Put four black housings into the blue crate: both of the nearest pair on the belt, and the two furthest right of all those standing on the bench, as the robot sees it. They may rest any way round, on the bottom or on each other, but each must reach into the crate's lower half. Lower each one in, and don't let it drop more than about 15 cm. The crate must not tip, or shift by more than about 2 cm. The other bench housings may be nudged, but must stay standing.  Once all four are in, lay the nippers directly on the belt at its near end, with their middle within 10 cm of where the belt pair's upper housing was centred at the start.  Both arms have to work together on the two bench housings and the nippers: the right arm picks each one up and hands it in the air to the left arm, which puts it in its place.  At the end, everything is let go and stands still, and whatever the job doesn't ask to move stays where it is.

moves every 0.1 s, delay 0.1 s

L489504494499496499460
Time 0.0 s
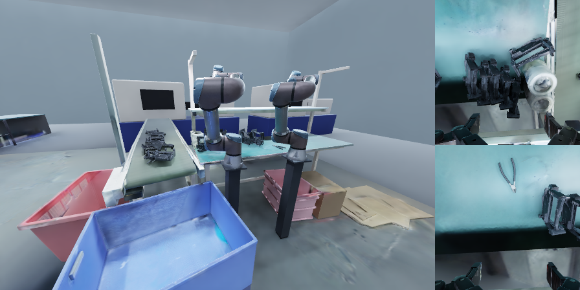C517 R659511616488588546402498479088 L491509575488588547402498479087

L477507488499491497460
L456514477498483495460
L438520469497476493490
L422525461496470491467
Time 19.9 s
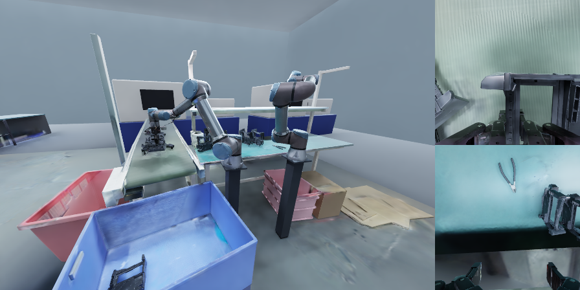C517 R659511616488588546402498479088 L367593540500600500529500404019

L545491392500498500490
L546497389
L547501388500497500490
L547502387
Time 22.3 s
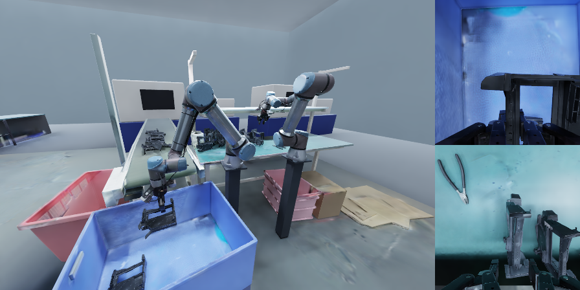C517 R613558615491594534403500474044 L418654413500600500539500408019

R491527514 L502621493499497500490
R495515508 L502621493
R498508504 L502621494
R499504502 L501613494
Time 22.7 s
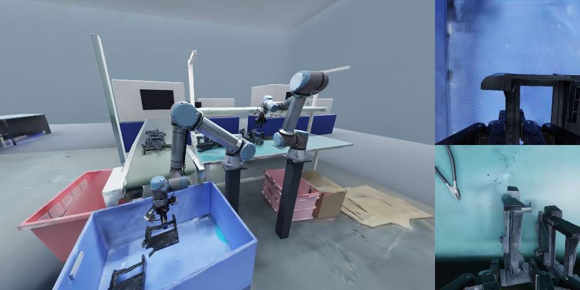C517 R610566619491594533403500474044 L419686411500600500541500409019

R499502500 L501605495500498501490
L501592496
L501582497
L500570498
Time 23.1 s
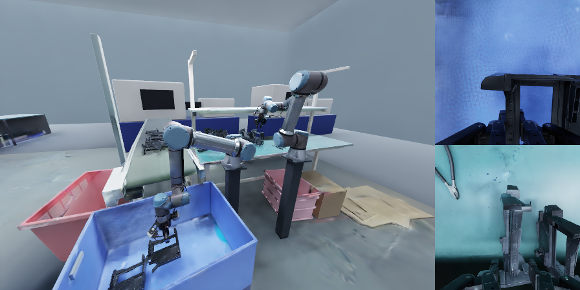C517 R610567619491594533403500474044 L419708410500600500541500409019

L500562499
L499544499
L499528499
L499515499500499500525
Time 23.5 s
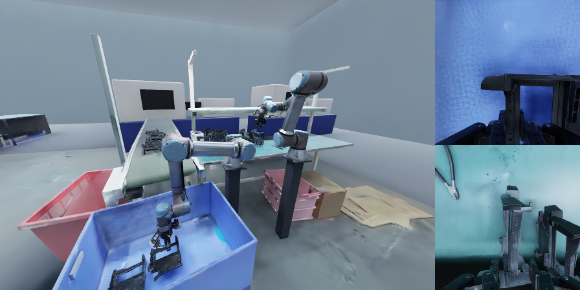C517 R610567619491594533403500474044 L420724410500600500542500409019

L499507499500499500525
L498502498500499500525
L498501498500499500525
L499500499500500500519
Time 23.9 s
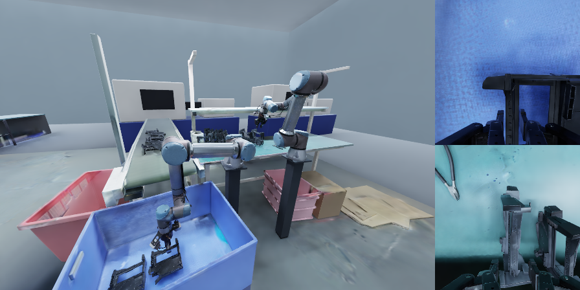C517 R610566619491594533403500474044 L419726410500600500542500409031

L500500499500500500505
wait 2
R499510502 L500485500
R498520504500500499500 L500471501
R497530504 L499444501
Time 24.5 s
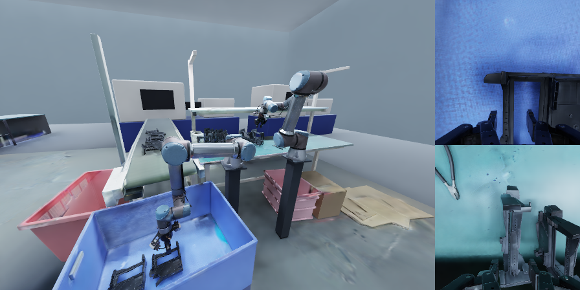C517 R610567619491594533403500474044 L419726410500600500542500409044

R496537504 L498422502
R496539503 L498403503
R497540503499501499500 L498391503
R498539502 L499384504
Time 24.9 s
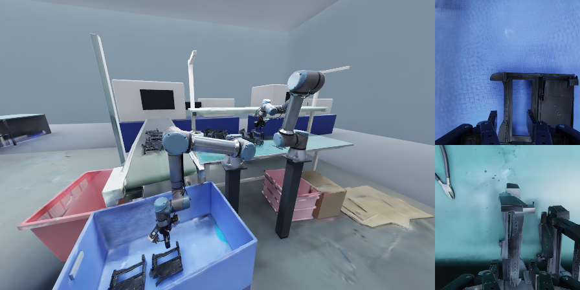C517 R609574621491594533403500474044 L419710410500600500542500409044

R499538501 L499380504
R499529500 L500378504
R499520500 L500378504
R500512499 L501378506
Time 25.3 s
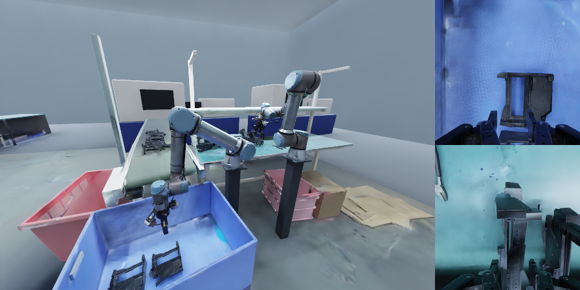C517 R609583621492594533403501475044 L419682411500600500542500409044

R500506499 L501378508
R500503499500500500460 L503378513
R500501499500500500460 L504379518
R500499499500500500460 L507380525
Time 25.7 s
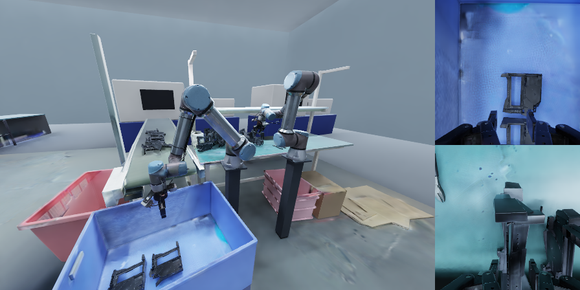C517 R609585621492594533403501475044 L419652412500600500542500409044

L509382531
R500498499500500500469 L511387537
R500498499500500500483 L512392541
R500498499500500500483 L512409539
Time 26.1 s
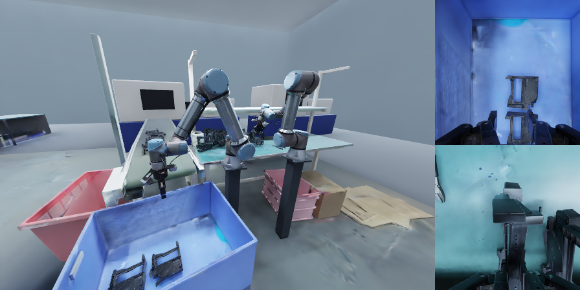C517 R609585621492594533403501475018 L420624419500600500542500409044

R500498500500500500483 L511425536
L508449526
L506468517
L503483510
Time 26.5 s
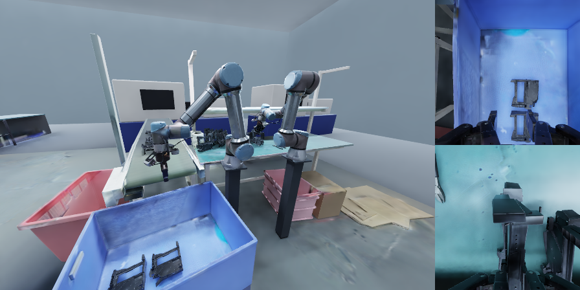C517 R609585621492594533403501475018 L423605427500600500542500409043

L502491505
L501496503
L500498502
hold
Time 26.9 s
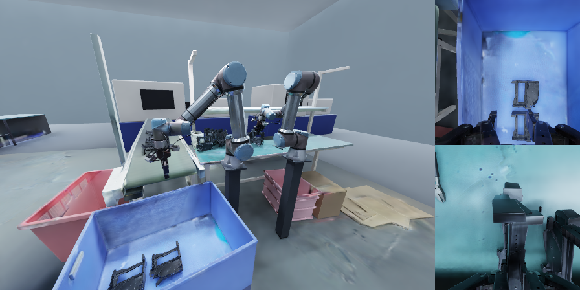C517 R609584621492594533403501475018 L423602428500600500542500409043

hold
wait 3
R507491501 L504490508501500498500
R514482503 L508479517501500497500
R520468500 L515459533503499494500
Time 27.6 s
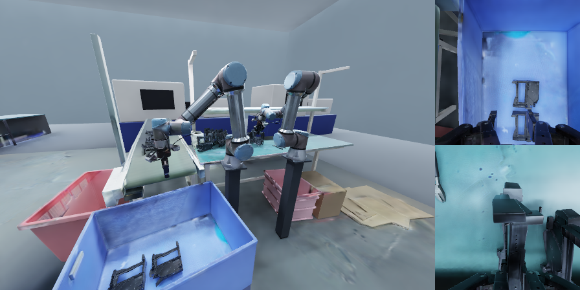C517 R609583621492594533403501475018 L424601430501600500542500409043

R524457498 L520442546504499493500
R526440486 L526428557505499491500
R526425476 L530419565505499490500
R526412466 L534415571505499489500
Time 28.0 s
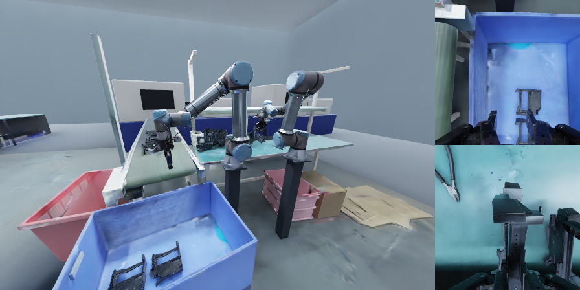C517 R614574621492594533403501475018 L428589439506600503543500410043

R525403459 L536414574506499488500
R519398453499499502490 L540415577506499488500
R513395449499499504490 L542417579506499488500
R489403444496498510490 L545419581506499488500
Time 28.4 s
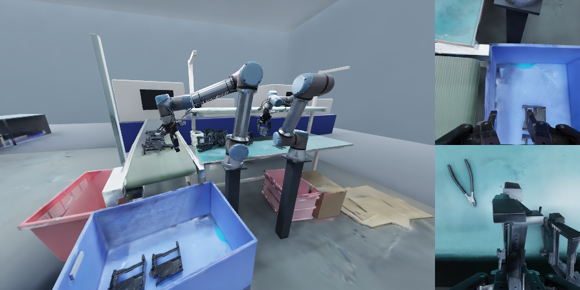C517 R620552612492594533403500474018 L436569457515598508543500410043

R468411442494496515490 L547422582506499487500
R440430443492495521490 L550425584506499487500
R419446446490494525490 L552428585506499487500
R403461449489493529490 L554432586506499487500
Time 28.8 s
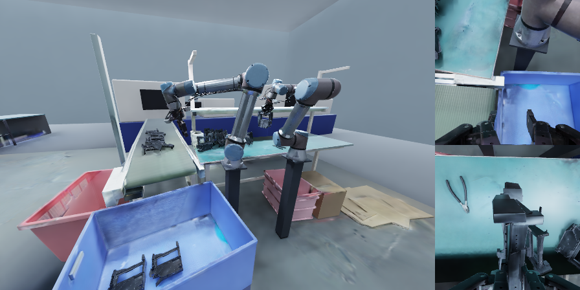C517 R614530599481594529405489472018 L447551477526596513544500410043

R394471452488492531490 L556435587506499488500
R389477454488492532490 L558439588506500488500
R387481455487492532490 L560442589506500488500
R386482455487492532490 L563446590506500487500
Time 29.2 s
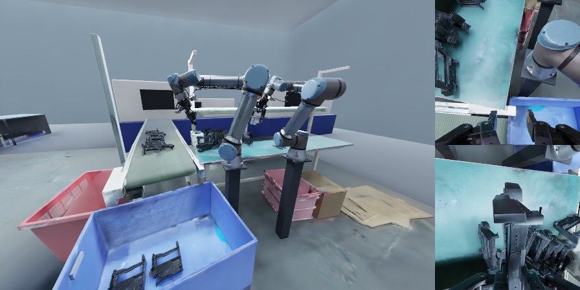C517 R589522588456588519413463469018 L460535498535592518545500411043

R386483455487492532490 L564450591506499487500
R389484456487492531490 L566454592506499487500
R393484457487492530490 L568457592506499488500
R408487462489492526490 L569459593506499488500
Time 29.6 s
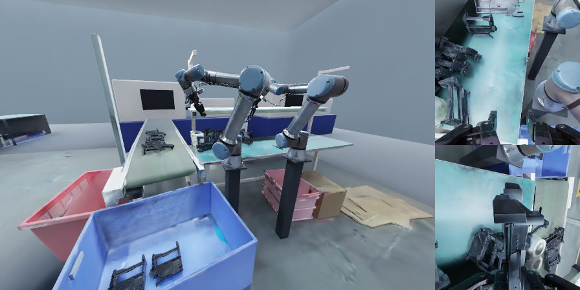C517 R562518578433574507428438468018 L475523520544587523545500411043

R423489467491493522490 L570461593506499488500
R448493476493495515490 L570462593506499488500
R468496484496497510490 L571463593506500487500
R483499491497498505490 L569465590506500487500
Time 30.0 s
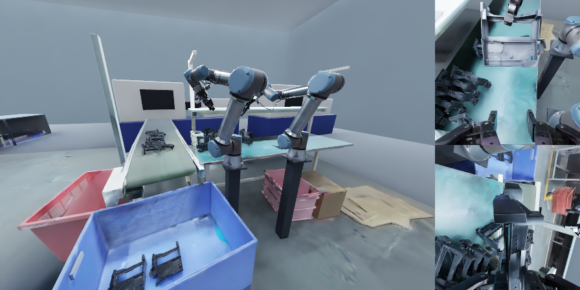C517 R541515570420559497444423470018 L493513546553580528547500411043

R492500495498499503490 L568465588505500488500
R496501498 L558470575505500490500
R498501499 L549475564504500491500
L534483543503500494500
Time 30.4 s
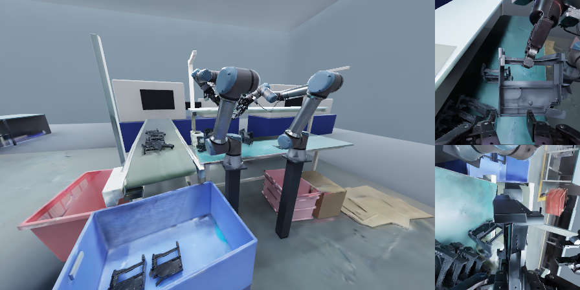C517 R539514569418557496446421471018 L506506564559574532547500412043

L522490527501500496500
L512495515
L506498507
L503499504
